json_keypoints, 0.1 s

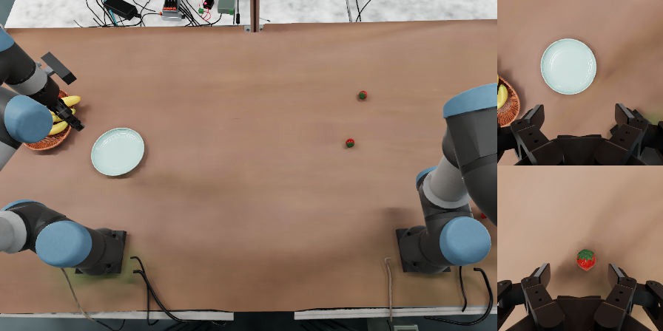R 133 -772 80, -1 0 -100, -78 -62 0, 70. L 326 522 335, 0 0 -100, -68 -73 0, 85. Camera -103 19 1033, 37 2 -93, 0 -100 -2
{"right": {"points": [133.2, -771.7, 200.4, 167.8, -743.9, 80.1, 97.3, -799.9, 80.6]}, "left": {"points": [326.9, 522.6, 455.5, 290.5, 484.1, 335.7, 362.3, 560.6, 335.3]}}

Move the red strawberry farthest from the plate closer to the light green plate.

{"right": {"points": [132.0, -770.0, 193.6, 166.5, -741.3, 73.6, 95.9, -797.1, 73.7]}, "left": {"points": [326.9, 522.6, 455.3, 290.4, 484.1, 335.5, 362.2, 560.7, 335.1]}}
